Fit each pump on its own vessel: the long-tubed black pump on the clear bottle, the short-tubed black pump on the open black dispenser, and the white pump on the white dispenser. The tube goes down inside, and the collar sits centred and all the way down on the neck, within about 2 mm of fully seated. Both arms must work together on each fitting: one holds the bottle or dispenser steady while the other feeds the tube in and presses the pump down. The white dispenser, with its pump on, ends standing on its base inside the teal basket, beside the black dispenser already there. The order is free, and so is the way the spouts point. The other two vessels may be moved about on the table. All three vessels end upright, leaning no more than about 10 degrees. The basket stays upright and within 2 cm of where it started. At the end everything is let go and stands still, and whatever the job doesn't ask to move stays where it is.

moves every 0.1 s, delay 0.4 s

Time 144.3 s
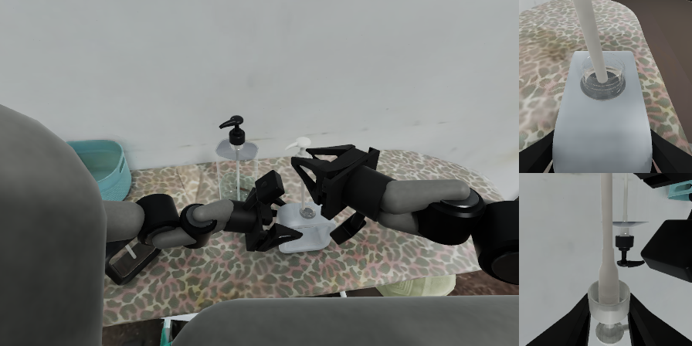C545 R515567324437518575423497436030e610508258 L519607318592538512513500401050e418536270

R502502501 L500501501
R501502501
R501502500
R502502501
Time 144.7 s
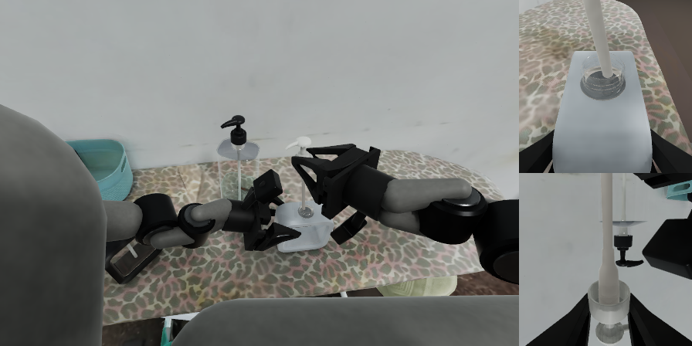C545 R515567324437519575423497436030e610507257 L518607319591538513514500401050e417536270

R501502501
R501502501
hold
R500496500
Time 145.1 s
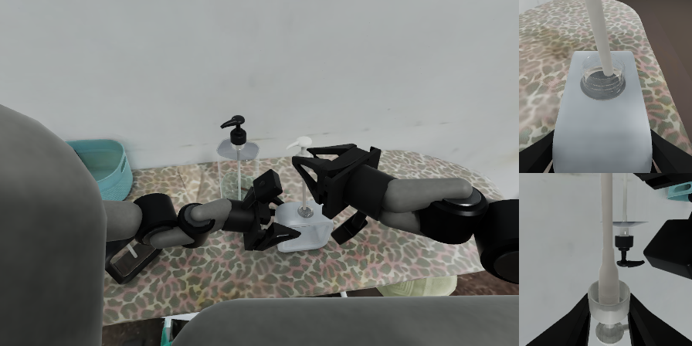C545 R516567324437519575423497436030e610507257 L518607319591538513514500401050e417536270

R500492500
R502492501
R502495502
R503497504
R502497503
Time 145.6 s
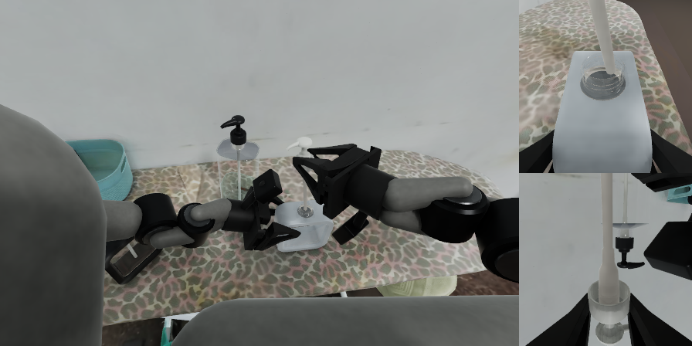C545 R516567324437520575423497436030e610507256 L518607319591538513514500401050e417536270

R503499504
R504501504
R503501503
R503503503
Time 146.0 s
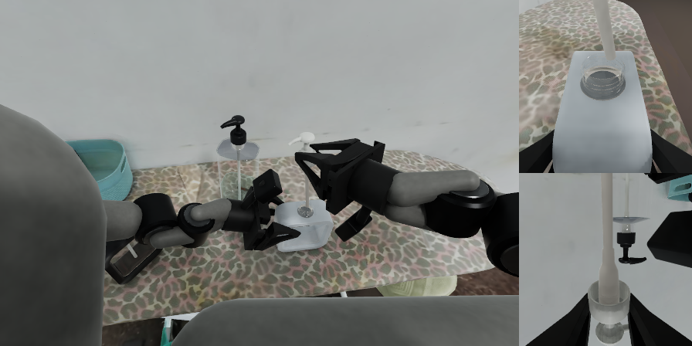C545 R517565324437520575423497436030e610506254 L518607319591538513514500401050e417536270

R503505503
R502504502
R501503501
Re497498504
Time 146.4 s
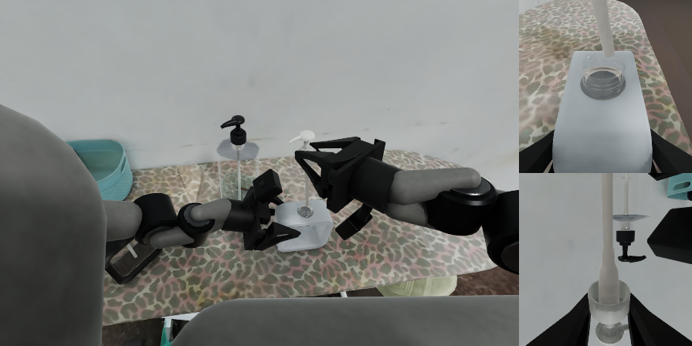C545 R517565325436520575424497436030e610506254 L518607319591538513514500401050e417536270

Re497498504
hold
hold
hold
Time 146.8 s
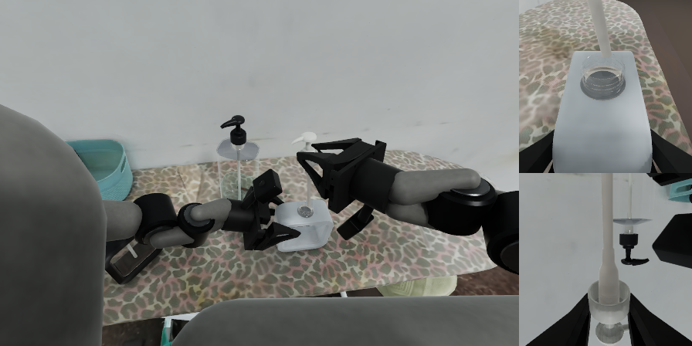C545 R517566325437520575423497436030e610506254 L518607319591538513514500401050e417536270

R499500502
R498500504
R497502503
R498503502
R499506501
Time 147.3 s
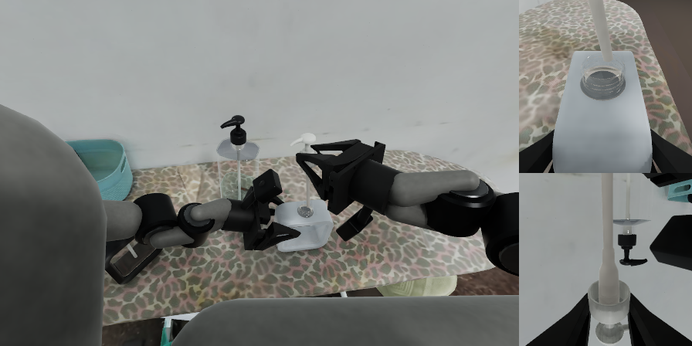C545 R517566325436520574424497436030e609506255 L518607319591538513514500401050e417536270

R500507501
R500505500
R499505499
R499506499
